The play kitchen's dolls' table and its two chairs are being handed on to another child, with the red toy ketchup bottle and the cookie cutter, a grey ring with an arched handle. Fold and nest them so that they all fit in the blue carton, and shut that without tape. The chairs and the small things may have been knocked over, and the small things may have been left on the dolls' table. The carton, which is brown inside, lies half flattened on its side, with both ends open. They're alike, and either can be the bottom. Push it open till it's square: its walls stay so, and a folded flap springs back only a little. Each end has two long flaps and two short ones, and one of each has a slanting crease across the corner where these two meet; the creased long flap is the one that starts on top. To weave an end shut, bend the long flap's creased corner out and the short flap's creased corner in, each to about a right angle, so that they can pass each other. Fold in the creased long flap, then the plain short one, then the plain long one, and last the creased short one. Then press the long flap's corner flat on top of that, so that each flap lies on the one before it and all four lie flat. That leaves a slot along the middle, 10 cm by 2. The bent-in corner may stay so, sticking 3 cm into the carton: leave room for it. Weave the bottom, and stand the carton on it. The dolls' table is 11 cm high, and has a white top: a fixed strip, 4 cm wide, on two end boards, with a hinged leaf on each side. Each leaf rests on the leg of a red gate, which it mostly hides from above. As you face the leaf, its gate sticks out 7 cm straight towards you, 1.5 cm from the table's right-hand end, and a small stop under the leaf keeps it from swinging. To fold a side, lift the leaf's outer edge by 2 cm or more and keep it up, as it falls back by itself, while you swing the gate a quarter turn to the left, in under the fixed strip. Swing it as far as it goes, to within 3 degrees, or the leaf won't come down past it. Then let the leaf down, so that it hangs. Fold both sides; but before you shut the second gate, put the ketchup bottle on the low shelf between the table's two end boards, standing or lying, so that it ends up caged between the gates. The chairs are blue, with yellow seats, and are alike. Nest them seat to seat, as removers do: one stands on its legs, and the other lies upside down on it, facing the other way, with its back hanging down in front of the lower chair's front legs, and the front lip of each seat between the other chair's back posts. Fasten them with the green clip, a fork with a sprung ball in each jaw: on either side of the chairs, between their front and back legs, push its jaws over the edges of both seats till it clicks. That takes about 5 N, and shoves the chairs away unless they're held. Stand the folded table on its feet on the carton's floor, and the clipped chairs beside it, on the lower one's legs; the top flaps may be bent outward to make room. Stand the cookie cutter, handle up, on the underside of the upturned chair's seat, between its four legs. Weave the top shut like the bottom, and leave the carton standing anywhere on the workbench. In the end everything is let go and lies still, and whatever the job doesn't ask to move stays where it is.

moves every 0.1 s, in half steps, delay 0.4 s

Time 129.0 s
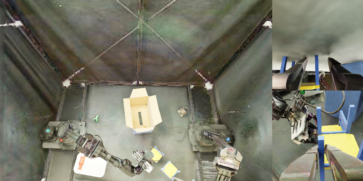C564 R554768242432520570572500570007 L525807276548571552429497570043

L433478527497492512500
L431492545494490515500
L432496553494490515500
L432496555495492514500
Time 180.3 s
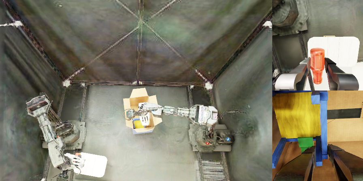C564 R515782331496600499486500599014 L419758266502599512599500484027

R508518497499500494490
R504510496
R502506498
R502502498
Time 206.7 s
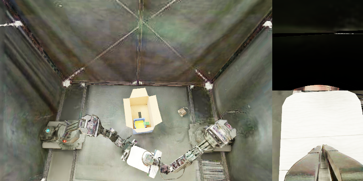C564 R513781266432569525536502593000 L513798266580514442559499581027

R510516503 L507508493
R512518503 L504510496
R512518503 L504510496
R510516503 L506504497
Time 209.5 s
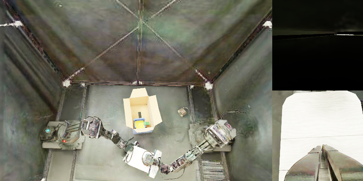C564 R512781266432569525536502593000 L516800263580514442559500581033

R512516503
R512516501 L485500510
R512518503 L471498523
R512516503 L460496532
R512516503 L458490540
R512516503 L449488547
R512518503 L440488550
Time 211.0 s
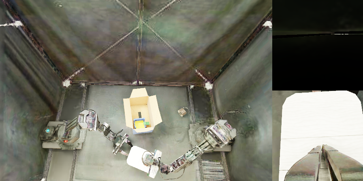C564 R512781266432569525536502593000 L498799277581516444557497582039

R512518501 L461504484534474504500
R512516503 L473506493522482504500
R512516503 L474506497520482504500
R512518503 L477508504520480504500
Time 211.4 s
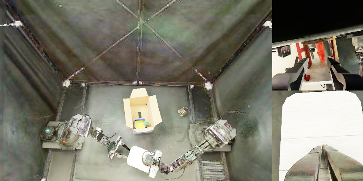C564 R512781266432569525536502593000 L491798274588524459546479586039

R512518503 L473506493520484502500
R512516503 L478504496512490503500
R512518503 L484504502512490503500
R512518503 L485504504514488503500
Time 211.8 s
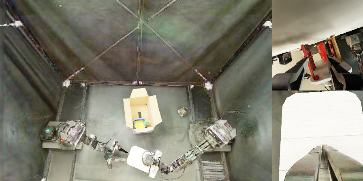C564 R512781266432569525536502593000 L487798271592530473536466587039

R512518503 L480506496514490501500
R512516503 L483502492514488501500
R512516503 L487500493512490501500
R512518503 L490502497506494501500
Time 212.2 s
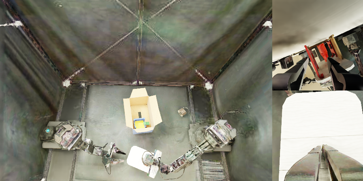C564 R512781266432569525536502593000 L484799270593533483531458585039

R512518503
R512518503 L500500504
R512518503
R512516503
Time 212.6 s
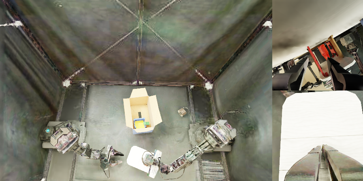C564 R512781266432569525536502593000 L481799268593534490527451583039

R512518503 L500502504
R512516503
R512518503
R512518501
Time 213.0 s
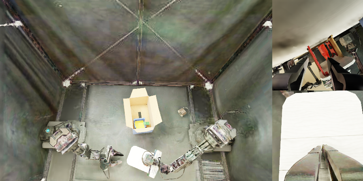C564 R512781266432569525536502593000 L481799268594534491526450583039

R512518503
R510516503
R510516503
R512516501
R512516503 L523502492500498502512
R512518503 L548502485500498502512
R512518503 L565502477500500500507
R510514503 L569504475
R512516503 L561492474
R512518501 L550482479
R512516503 L530466483
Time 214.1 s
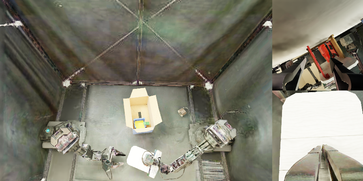C564 R512781266432569525536502593000 L486799266593535492526451583050

R512516503 L519452490
R512516503 L513440493
R512516503 L513440495
R510516503 L515454510
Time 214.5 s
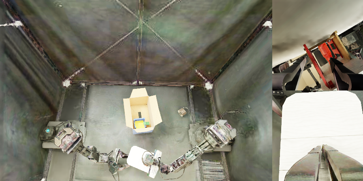C564 R512781266432569525536502593000 L495799263593536492527450583051

R512518505 L518468522496498498500
R512516503 L519480532498494498500
R512518501 L518486536498490498500
R512518503 L518490536498490498500
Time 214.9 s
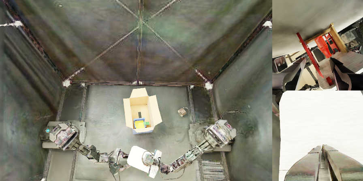C564 R512781266432569525536502593000 L496792263593536491527450582051

R512518503 L520494538498488498500
R512518503 L527494533500488498500
R512518503 L535494528500488498500
R512516503 L538498520500490498500
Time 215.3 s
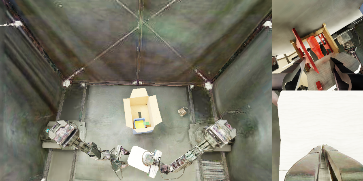C564 R512781266432569525536502593000 L499790268593536495524451584051

R512516503 L541498516498490498500
R512516503 L538498506498492500500
R512518503 L536498498
R512516503 L535498494500496498500
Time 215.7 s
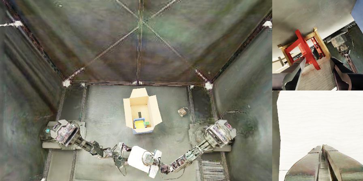C564 R512781266432569525536502593000 L503790274594535501517451585051

R512516503 L533496491
R512518503 L525496493500496498500
R512518505 L517494496
R512518501 L496492498
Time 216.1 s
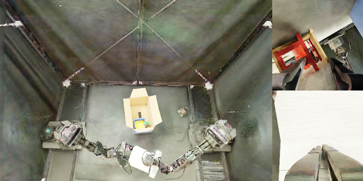C564 R512781266432569525536502593000 L508790276593535505514451586051

R510516503 L478494498
R512516503 L462496502
R512518503 L454498499
R512518501 L460504498
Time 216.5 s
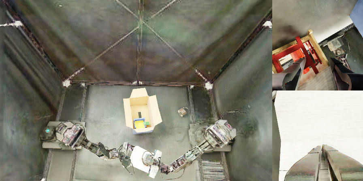C564 R512781266432569525536502593000 L511792276593536508512450586051

R510516503 L466516500
R512518503 L476526499
R512518501 L482542498
R512518503 L488530495
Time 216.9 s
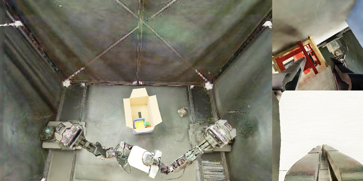C564 R512781266432569525536502593000 L505793278593536509511450586051

R512518505 L480516498
R512516503 L474508501
R512518503 L472508501
R510516503 L474504501
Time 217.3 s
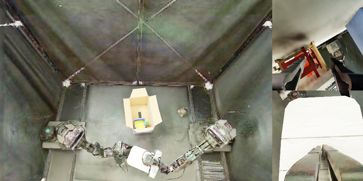C564 R512781266432569525536502593000 L501798279593534509510451586051

R512518503 L476502499
R512518501 L480500500
R512516503 L480498500
R512516503 L482496500
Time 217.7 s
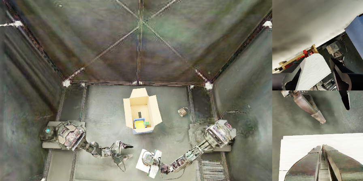C564 R512781266432569525536502593000 L498800280594534509510450586051

R512518503 L484494500
R512518503 L490494497
R510516503 L495492493
R510516503 L497492494
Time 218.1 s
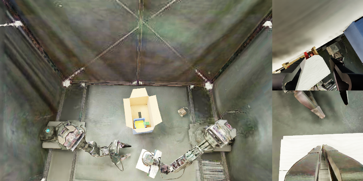C564 R512781266432569525536502593000 L494801282593535509511450586051

R512518501 L497492492
R512516503 L497492492
R512518503 L497494494
R512516503 L498494496
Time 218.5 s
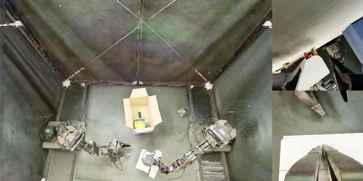C564 R512781266432569525536502593000 L493801282593535509511450586051

R512518503
R512518503
R512516503
R510516503
R512516503
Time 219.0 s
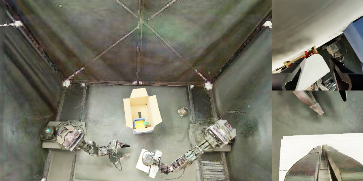C564 R512781266432569525536502593000 L493800281593535508511450586051

R510516501
R512518503
R512516503
R512518503
R512494503501500494540 L500502500500500500460
R512472503501500494540 L500500500500500500460
R512458497495498491540 L500502500500500500463
R505444488489494493521 L500502502500500500482
R502446480479488494508 L513476493492496503500
R502458478475484491500 L524450482483492506500
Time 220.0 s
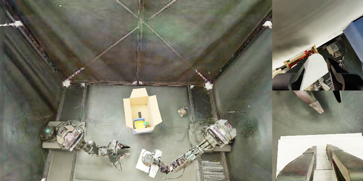C564 R513781267434570526536500593021 L492800281594534508511451586028

R500468478475484493500 L532438479481492506500
R501468470472482497500 L537434474477492508500
R502462460470480501500 L543432470475490507500
R504466464474482501500 L539440474477490506500
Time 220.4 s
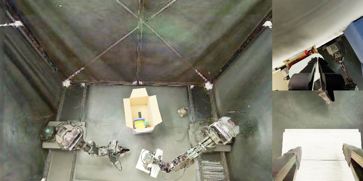C564 R515777265438577518531502595051 L493798281593536508510453588000

R510468461474480503500 L545442473475488507500
R515468453471476507500 L552438469471486509500
R512472465477482508500 L543450476477490506500
R514470461475482511500 L543454476475490505500
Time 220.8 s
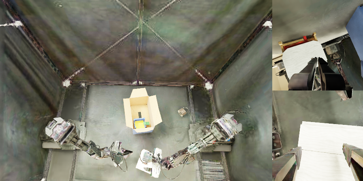C564 R516774260441580500520515597052 L498788276590542508508466594000

R519468452470478513500 L551454473471486507500
R528466447466480520500 L560458466465484508500
R532468447463486526500 L564464463463484508500
R545482451463492528500 L545484475477490508500
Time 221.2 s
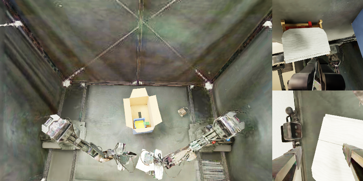C564 R518771253440578482507528596052 L504781271587548507503480598000

R562496448463494526500 L527488489488496503500
R552500461472496519500 L514492497
R557504470476498516500 L512494499
R565516477478500516500 L512492499
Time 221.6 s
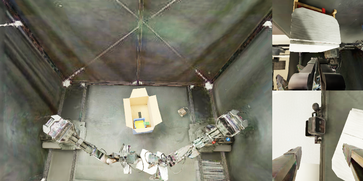C564 R522768245435566462493545589052 L512775266584555505495498600000

R569520477478502516500 L512492499
R564526503484516516500 L510494499
R557536530494526515500 L506498501
R541532534499526510500
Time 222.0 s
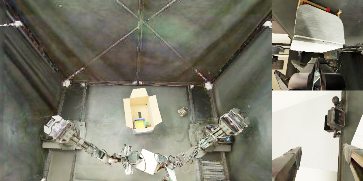C564 R532770239429551451486558581052 L513775265583556504493502600000

R531534550505530509500
R524534563509538509500
R523532571513542509500
R521528567515540508500
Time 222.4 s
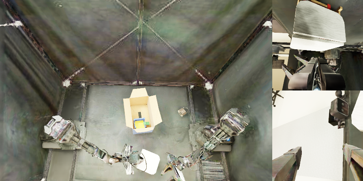C564 R542774239421540454487563577052 L514774265583555504494502600000

R515518548514528505500
R514514542512524503500
R514512540512524503500
R512510535512524503500
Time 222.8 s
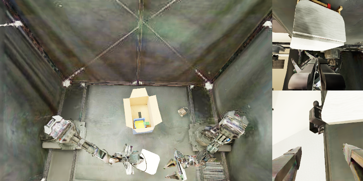C564 R546779248411537474501560580052 L514774265583555504494502600000

R511506527510518503500
R510504519508516503500
R508502517508516503500
R510502515508516503500
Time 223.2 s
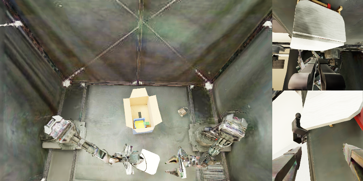C564 R548781255407536491514556582052 L514774265583555504494502600000

R510500515506516501500
R512502515508516501500
R509502509506510501500
R506500505504504502500
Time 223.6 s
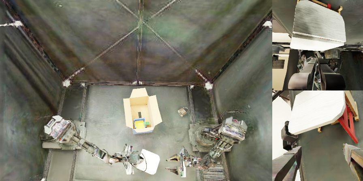C564 R549782259407535502522553582052 L514774265583555504494502600000

hold
hold
hold
hold
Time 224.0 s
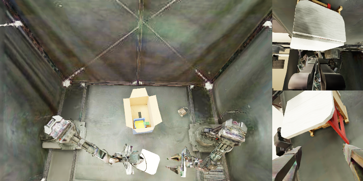C564 R550782262407535511529552581052 L514774265583555504494502600000

hold
hold
hold
hold
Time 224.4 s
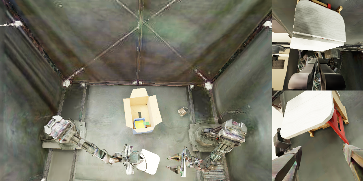C564 R550782262407535511529551581052 L514774265583555504494502600000

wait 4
R496530504 L500512498
R489560505 L498528500502498498500
R489558507 L496528498
R478558516504500498500 L494530499
R470562521 L492532497
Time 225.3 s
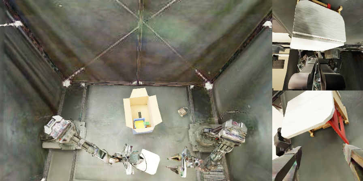C564 R551783261407534511528551581052 L514774265583555504494502600000

R474546517 L492526495
R466524520 L490522497
R456508515 L492522499
R452506521 L492520499
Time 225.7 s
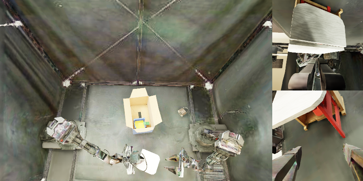C564 R548793261407535510528551581052 L515778265584554505492502600000

R468504517 L492514497
R475502511 L492514499
R475500509 L490516497
R475500511 L490516497
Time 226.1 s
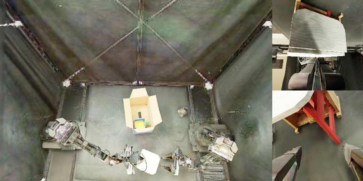C564 R542798264407535510528550582052 L515781265584554505493502600000

R476498514 L490518497
R479498510 L488518497
R481498510 L488520499
R481498510 L488526499
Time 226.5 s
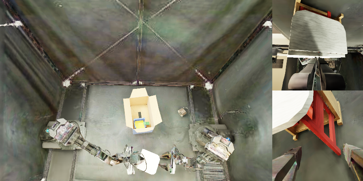C564 R538799266407535510527550582052 L516781265584553505493502600000

R481500508 L488522499
R487498507 L488522499
R493498505 L488522499
R496498504 L486524499501500506500
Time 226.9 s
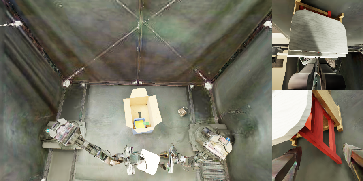C564 R535799267407535510528550582052 L516781265585553505493502600000

R494496503 L488520499
R495498506 L488520499
R498498504 L488522499501502506500
L488522499
